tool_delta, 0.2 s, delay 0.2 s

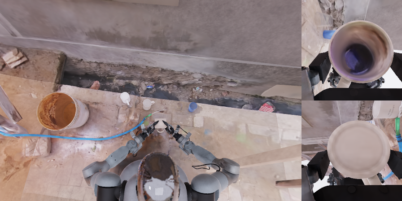R 96 1355 386, -71 5 70, -1 100 -8, 81. L 60 1355 385, 75 6 66, 0 -100 9, 81. Camera 1609, 0 92 40, 100 0 0

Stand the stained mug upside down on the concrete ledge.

R529502478499501499459 L517500480500500500511
